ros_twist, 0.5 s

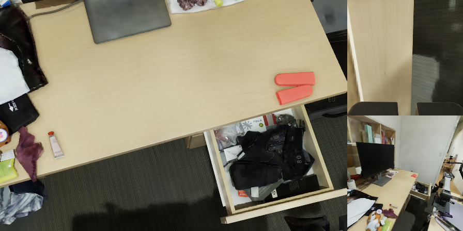R 122 -386 -174, 58 9 -81, -80 -13 -59, 0. Camera 144 -25 999, 28 -2 -96, -7 -100 0

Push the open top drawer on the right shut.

twist: {linear: {x: 0.000, y: -0.001, z: 0.000}, angular: {x: 0.00, y: 0.01, z: 0.01}}
gripper: {position: 0.000}
